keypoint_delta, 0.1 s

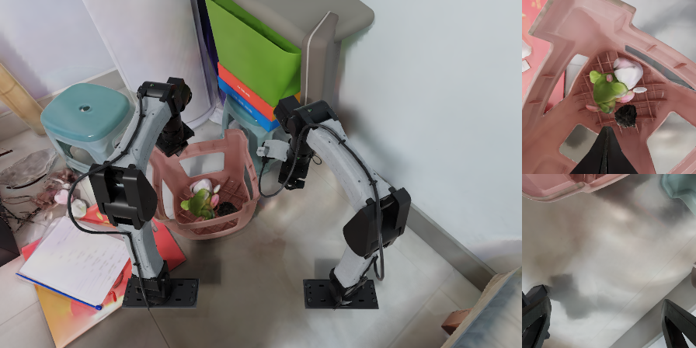R 100 672 428, -5 100 8, 26 -6 96, 90. L -244 696 513, -13 99 7, 67 4 74, 0. Camera 1014, 1 85 53, 100 -2 0

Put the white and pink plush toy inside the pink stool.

R501507502508499501507502492 L565515486503500502502501503
